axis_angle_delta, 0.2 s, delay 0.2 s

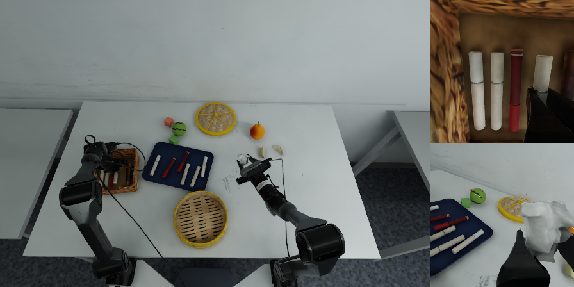R 376 -155 181, 87 43 -24, 47 -87 16, 43. L 393 404 41, 12 0 -99, 16 -99 2, 14. Camera -103 -31 1045, 54 -1 -84, 1 -100 2

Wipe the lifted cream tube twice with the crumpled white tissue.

right position: 0.0 0.0 0.0; gripper: 3.8
left position: 0.2 0.4 -1.5; rotation: 0.40 -0.92 0.01 1.0; gripper: 0.0
